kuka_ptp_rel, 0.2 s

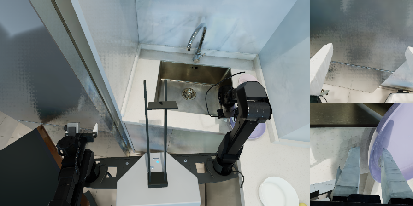R joints -8 80 -35 21 -18 -3, 193 -422 27, -3 -37 -93, -9 -92 37, 28. L joints 3 1 -1 -1 -2 1, 145 335 140, 93 3 -36, 1 -100 -5, 101. Camera -176 23 904, 49 -3 -87, -5 -100 1

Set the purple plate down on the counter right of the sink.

R: PTP_REL {A1 -0.03, A2 0.18, A3 -0.04, A4 -0.14, A5 0.04, A6 -0.03}
R: GRIP(27.6)
